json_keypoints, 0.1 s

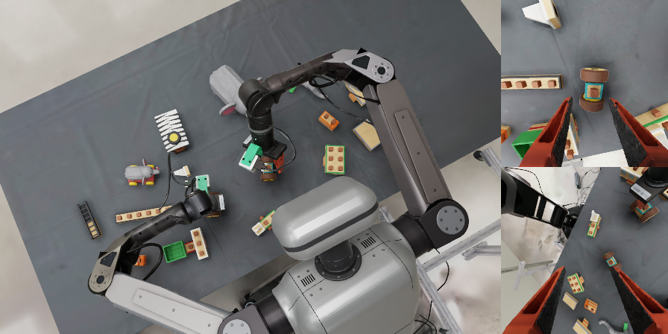R 321 -14 270, -52 11 -85, 78 46 -42, 65. L 331 194 81, 11 -5 -99, -37 -93 1, 50. Camera 151 139 1281, 18 -10 -98, -49 -87 0
{"right": {"points": [383.0, -27.0, 372.2, 287.7, -33.9, 288.0, 354.5, 5.6, 252.5]}, "left": {"points": [317.8, 200.5, 200.0, 318.3, 161.5, 81.3, 344.1, 226.5, 80.6]}}

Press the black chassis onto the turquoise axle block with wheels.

{"right": {"points": [383.0, -27.1, 372.2, 287.6, -34.0, 288.1, 354.9, 5.6, 252.3]}, "left": {"points": [325.0, 213.7, 210.1, 324.1, 174.1, 91.3, 346.9, 241.5, 90.0]}}
